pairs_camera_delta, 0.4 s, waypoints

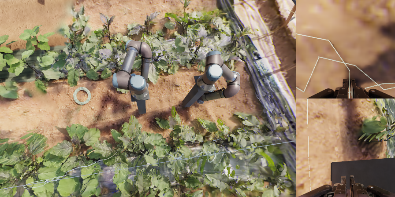R -95 -20 1889, 25 76 61, 7 61 -79, 9. L 738 -25 2115, -2 27 96, -98 18 -7, 8. Camera 2102, 0 -30 -95

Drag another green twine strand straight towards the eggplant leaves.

R: position x=+0 y=+0 z=+0 rotation rx=-0.1 ry=+0.0 rz=+0.1 grip=-1 | L: position x=+0 y=+2 z=+5 grip=+1
